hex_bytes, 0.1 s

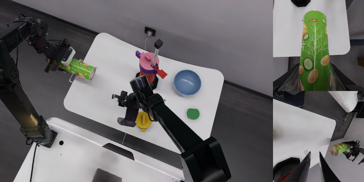R -63 789 204, -58 79 19, -79 -60 10, 23. L -312 801 381, 46 87 -19, -37 0 -93, 68. Camera 912, 0 95 30, 100 0 0

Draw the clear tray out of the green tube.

7B48548467207CB819BDF800800800800800800B1D
